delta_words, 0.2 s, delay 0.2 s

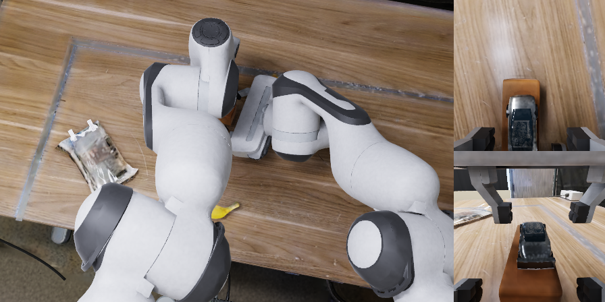R 9 1247 488, -85 43 31, 34 1 94, 78. L -31 1197 516, -1 100 0, 35 0 94, 59. Camera 1285, 0 95 30, 100 0 0

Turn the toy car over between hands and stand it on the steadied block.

R right 13 up 11 near 5 tipleft 1 L left 22 up 66 near 5 tipnear 1 ccw 1 open 1
